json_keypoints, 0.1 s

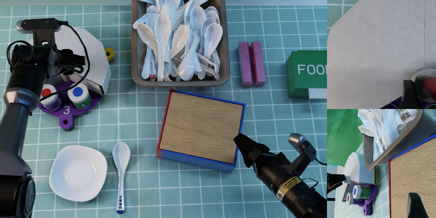R 289 -132 148, 77 50 -40, -12 -50 -86, 29. L 490 277 119, 42 3 -91, 6 -100 -1, 37. Camera 53 40 1034, 33 0 -94, -1 -100 0
{"right": {"points": [196.7, -191.8, 195.9, 292.0, -119.6, 169.1, 286.2, -144.3, 127.0]}, "left": {"points": [439.4, 272.8, 228.1, 491.6, 248.3, 119.0, 488.2, 305.3, 119.5]}}

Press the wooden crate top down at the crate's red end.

{"right": {"points": [196.7, -191.8, 195.9, 292.1, -119.4, 169.5, 286.2, -144.5, 126.7]}, "left": {"points": [437.5, 272.5, 236.9, 493.2, 247.4, 129.7, 489.8, 304.7, 129.9]}}
